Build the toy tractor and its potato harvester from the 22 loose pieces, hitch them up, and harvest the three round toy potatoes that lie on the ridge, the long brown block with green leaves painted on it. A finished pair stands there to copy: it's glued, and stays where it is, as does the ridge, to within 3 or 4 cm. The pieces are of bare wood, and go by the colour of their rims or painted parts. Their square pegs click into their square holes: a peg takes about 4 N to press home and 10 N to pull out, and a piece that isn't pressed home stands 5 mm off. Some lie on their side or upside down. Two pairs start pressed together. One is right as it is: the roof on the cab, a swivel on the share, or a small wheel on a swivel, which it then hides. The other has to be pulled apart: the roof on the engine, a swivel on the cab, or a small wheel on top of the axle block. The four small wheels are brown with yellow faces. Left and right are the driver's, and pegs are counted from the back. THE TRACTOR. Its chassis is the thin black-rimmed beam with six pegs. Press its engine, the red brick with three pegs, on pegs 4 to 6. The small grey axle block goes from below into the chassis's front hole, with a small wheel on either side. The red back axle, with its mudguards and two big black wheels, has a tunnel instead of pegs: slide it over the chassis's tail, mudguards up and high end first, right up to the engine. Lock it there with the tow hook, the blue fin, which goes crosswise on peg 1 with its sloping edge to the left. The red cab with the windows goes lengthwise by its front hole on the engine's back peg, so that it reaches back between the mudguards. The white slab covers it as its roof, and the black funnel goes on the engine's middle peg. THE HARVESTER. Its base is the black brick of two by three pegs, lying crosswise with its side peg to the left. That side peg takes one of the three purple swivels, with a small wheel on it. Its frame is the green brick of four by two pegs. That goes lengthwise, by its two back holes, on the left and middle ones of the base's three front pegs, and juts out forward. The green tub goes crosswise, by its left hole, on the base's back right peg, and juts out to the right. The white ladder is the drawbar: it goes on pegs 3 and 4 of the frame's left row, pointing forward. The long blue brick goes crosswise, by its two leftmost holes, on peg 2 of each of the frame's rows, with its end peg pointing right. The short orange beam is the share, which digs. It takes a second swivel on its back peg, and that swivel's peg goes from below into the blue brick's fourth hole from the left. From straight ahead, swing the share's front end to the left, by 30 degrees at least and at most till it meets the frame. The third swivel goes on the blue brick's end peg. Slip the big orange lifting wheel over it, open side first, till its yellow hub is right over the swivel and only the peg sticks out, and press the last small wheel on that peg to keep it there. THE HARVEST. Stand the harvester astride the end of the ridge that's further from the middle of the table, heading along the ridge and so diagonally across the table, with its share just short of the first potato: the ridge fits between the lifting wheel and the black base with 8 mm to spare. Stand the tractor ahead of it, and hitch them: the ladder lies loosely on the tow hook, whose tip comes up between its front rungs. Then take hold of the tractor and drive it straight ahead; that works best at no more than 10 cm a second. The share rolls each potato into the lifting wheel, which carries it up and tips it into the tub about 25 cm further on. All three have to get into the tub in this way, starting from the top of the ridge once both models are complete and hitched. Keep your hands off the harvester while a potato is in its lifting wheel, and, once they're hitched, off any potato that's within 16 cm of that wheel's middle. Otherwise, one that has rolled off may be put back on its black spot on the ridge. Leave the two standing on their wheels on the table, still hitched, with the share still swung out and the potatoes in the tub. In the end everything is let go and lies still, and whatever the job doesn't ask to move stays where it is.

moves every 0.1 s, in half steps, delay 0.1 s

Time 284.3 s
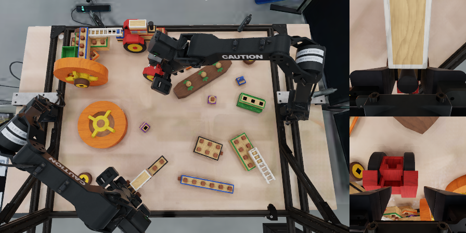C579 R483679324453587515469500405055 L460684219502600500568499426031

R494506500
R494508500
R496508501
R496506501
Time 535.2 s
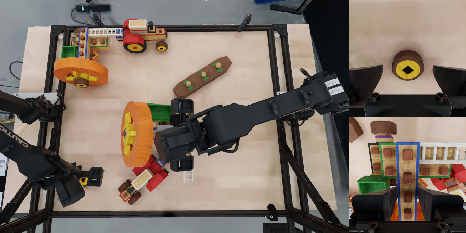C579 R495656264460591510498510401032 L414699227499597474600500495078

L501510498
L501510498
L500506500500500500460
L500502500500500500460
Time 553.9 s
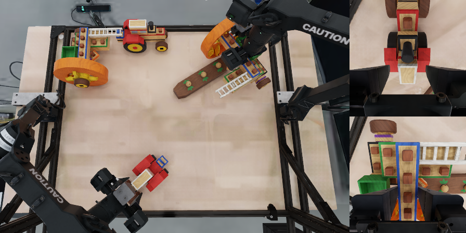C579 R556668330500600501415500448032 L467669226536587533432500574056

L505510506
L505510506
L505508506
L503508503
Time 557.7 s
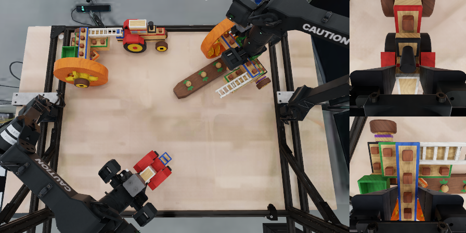C579 R556668330500600501415500448032 L473664231536587533433499574031

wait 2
L507500504499500502490
L527506521497502503490
L554514545497506503490
L576520568499508504490
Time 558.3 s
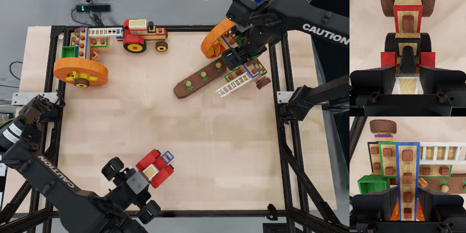C579 R556668330500600501415500448032 L477665234535588531434500575031

L589520589499510502490
L596520607500512500490
L596520622501512498490
L588516628504512495490
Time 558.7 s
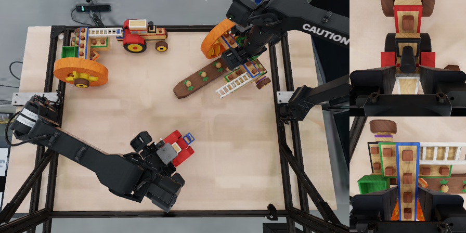C579 R556668330500600501415500448032 L495669253536589527439500579031

L575514626506512495490
L562508616506512495490
L542506592506510495490
L524504555503506497490
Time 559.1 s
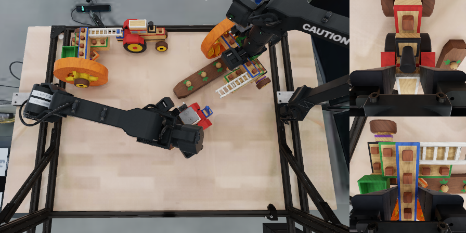C579 R556668330500600501415500448032 L509671277541587527445500584031

L508504521
hold
hold
hold
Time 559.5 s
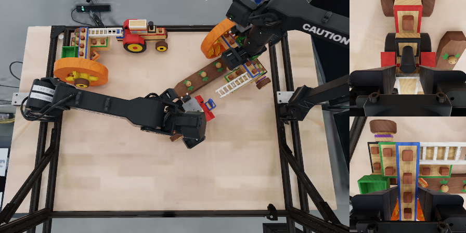C579 R556668330500600501415500448032 L511672282542587526447500585031

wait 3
L507502504
L512508508
L517508507
L515508506
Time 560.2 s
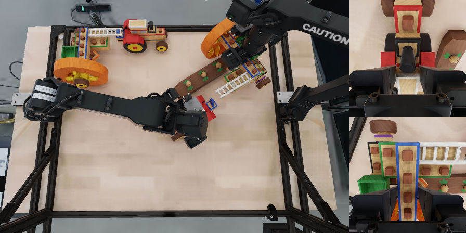C579 R556668330500600501415500448032 L512673282543587526447501585031

L513506506
L508508507
L507508504
L508506502
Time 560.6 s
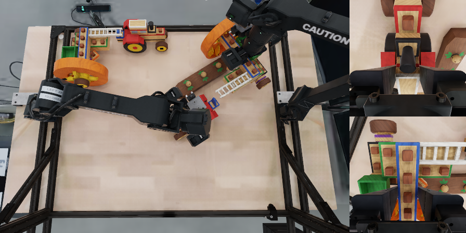C579 R556668330500600501415500448032 L514674283542587526447501585031

L509504505
L507504504
L507504504
L507506504
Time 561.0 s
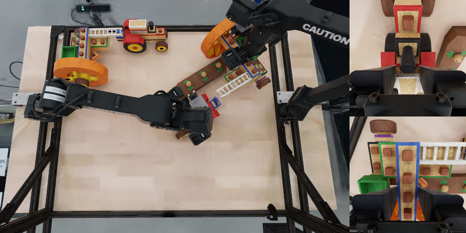C579 R556668330500600501415500448032 L516675284543587526447501585031

L507504504
L507504504
L507504506
L507504504
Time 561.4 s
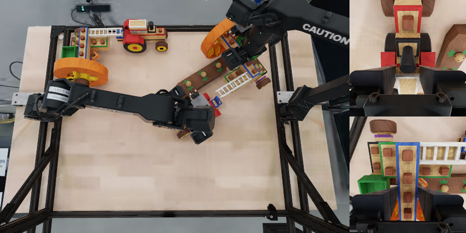C579 R556668330500600501415500448032 L517676285543587526447501585031

L508504507
L507504504
L504504501
L502504501
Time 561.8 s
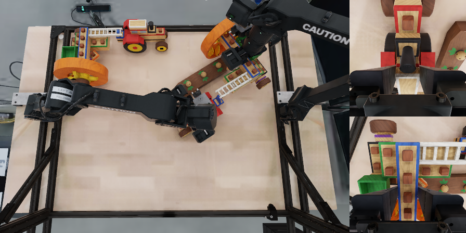C579 R556668330500600501415500448032 L519676286543586526447501585031

hold
hold
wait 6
R498510501501500502490
R500520500503502503490
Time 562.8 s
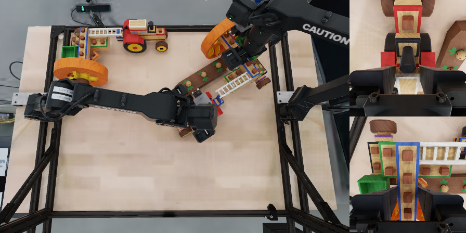C579 R556668330500600501415500448032 L519676286543586526447501585031

R498524499
R499516502502504501490
R499514502
R499514502
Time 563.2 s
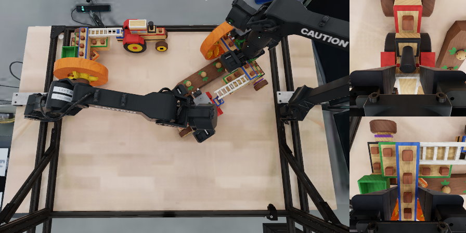C579 R556672330498600502414499449032 L519676286543586526447501585031

R500516500
R500514500
R500512500
R500512500
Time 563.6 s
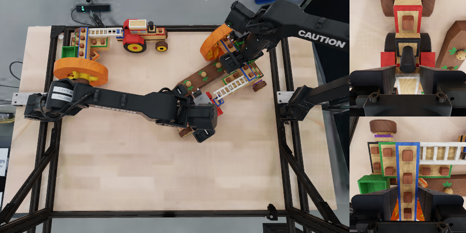C579 R556675330498600502414499450032 L519676286543586526447501585031

R500512500
R500510500
R500510500
R499508502
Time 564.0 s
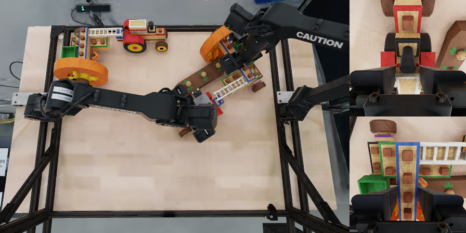C579 R556677330498600502414499450032 L519676286543586526447501585031

R498508499500498500490
R498508499
R500510500502496501490
R501510498
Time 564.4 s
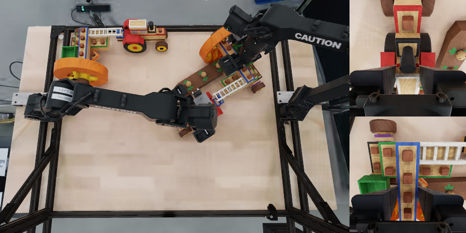C579 R556679330498600502414499449032 L519676286543586526447501585031

R500508500
R500508500
R502510499498498499490
R502510499
